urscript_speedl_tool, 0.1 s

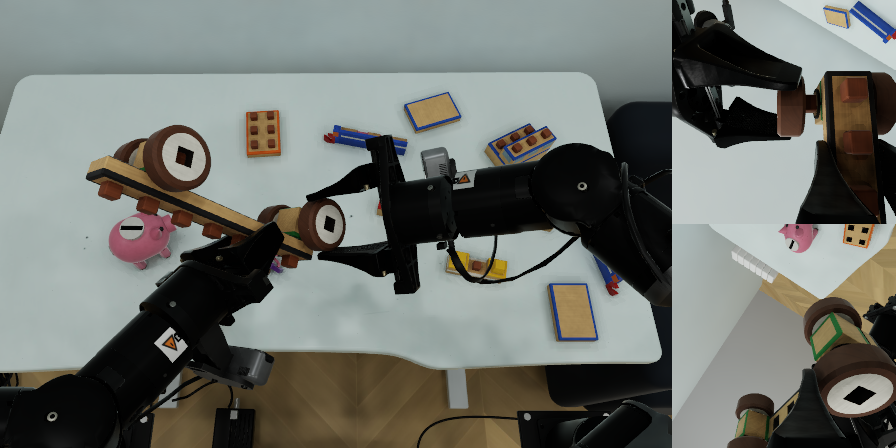R -4 467 205, -87 49 8, 20 50 -84, 51. L -71 468 189, 53 34 78, -72 66 20, 31. Camera 854, 1 92 40, 100 -1 0

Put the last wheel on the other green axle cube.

speedl(in_tool([0.013, 0.000, 0.006, 0.00, 0.00, 0.00]), a=5) # right
rq_move(227) # right
speedl(in_tool([0.000, 0.000, 0.000, 0.00, 0.00, 0.00]), a=5) # left
rq_move(255) # left
